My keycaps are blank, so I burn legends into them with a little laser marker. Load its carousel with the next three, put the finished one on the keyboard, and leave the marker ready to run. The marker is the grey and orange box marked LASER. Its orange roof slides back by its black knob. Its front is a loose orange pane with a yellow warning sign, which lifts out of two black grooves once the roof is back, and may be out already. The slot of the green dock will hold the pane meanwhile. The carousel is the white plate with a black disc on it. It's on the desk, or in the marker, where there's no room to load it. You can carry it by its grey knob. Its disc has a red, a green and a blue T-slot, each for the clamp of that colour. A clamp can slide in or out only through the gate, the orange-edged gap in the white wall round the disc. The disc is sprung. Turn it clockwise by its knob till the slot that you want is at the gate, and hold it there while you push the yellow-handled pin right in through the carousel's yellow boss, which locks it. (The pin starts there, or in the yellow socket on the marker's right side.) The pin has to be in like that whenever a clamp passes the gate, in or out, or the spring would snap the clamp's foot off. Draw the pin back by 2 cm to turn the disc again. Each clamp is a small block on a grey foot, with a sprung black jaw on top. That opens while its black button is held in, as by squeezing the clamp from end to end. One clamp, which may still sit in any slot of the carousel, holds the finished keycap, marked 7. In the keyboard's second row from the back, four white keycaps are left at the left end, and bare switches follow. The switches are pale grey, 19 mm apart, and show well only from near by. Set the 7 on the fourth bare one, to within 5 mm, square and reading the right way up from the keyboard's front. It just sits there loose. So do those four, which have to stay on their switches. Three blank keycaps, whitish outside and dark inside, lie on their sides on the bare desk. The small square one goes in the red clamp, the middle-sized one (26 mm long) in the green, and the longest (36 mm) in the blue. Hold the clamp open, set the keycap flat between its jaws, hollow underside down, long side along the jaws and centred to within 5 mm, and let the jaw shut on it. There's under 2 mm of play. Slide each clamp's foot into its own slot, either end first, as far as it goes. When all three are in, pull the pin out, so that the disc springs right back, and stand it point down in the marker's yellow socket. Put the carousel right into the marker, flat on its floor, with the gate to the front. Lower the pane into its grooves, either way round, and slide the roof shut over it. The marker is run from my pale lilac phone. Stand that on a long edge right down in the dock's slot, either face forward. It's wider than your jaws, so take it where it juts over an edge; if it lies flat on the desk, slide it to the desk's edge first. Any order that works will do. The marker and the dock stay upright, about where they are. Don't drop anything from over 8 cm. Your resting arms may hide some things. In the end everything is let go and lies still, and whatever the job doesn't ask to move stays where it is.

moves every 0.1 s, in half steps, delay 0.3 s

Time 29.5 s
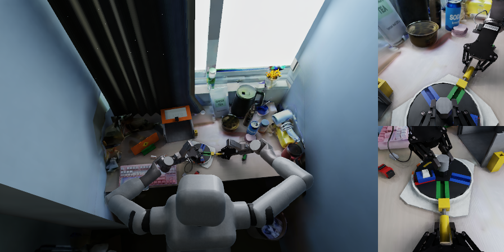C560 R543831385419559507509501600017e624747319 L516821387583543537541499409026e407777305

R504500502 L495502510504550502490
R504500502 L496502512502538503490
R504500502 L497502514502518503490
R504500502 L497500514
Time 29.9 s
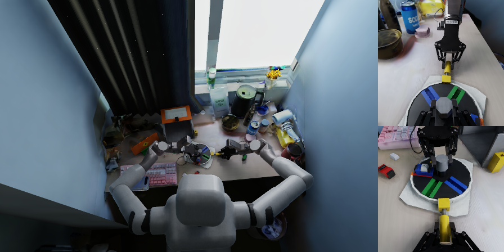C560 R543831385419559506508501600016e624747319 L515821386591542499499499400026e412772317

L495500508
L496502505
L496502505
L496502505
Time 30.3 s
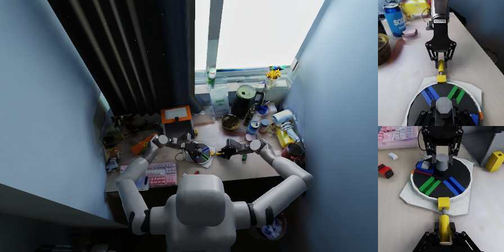C560 R544831385419559507509500600016e624747319 L515821387590543492491499400026e417770323

L498500504
hold
hold
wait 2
R493498500
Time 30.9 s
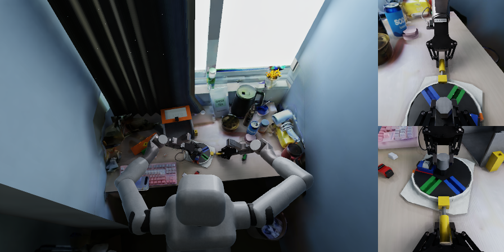C560 R544831385419559507509500600016e624747319 L515821388590543492491500400026e417770323

R486498500499500498490
R481498500
R477498500
R478500502
R477500500
R481498500
R488498500
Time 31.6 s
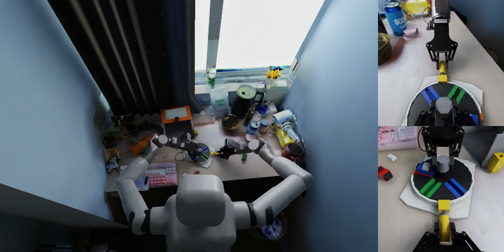C560 R541831386420560507510501600016e624747320 L515821388590543492491500400026e417770323

R490498499
R490498499
R490498499
R490498499
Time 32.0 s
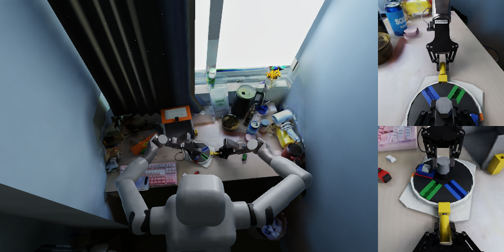C560 R540831386420560507510501600017e623748320 L515821388590543492492500400026e417770323

R492498498
R492498498
R487498499
R483498499
R485498498
R489498497
R492498498
R492498498
R492498498
R492498498
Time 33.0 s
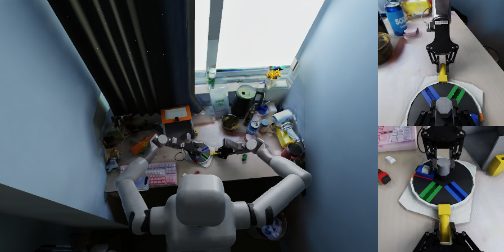C560 R539831386420560507510501600017e623748321 L515821388590543492492500400026e417770323

R492498498
R492498498
R496498498501500502518
R501500497501500502518
R501500497500500500516 L502500499500502500519
R504502500 L500500500500500500519
L498500501500500500515
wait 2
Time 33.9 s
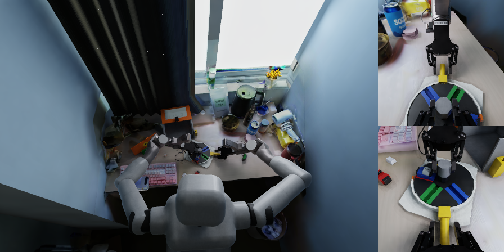C560 R538830386420559507509501600033e623748320 L515821388590543492491500400035e417770323

hold
hold
R504480500 L494476501
R509458499 L491452501500498500500
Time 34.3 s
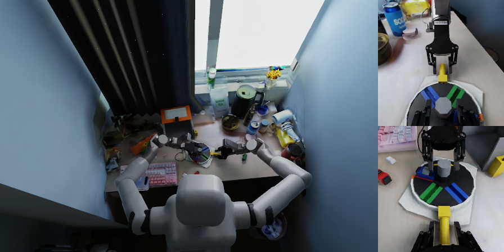C560 R539830386420560507510501600034e624747320 L515821388590543492491500400043e417770322

R487452487505508511524 L489450497498472504486
R461456472507516522524 L490462492494446509486
R433480445506522529516 L490480469489434512491
R416492437507528534500 L494486464489430512500
R416502430504524533500 L496494460487434513500
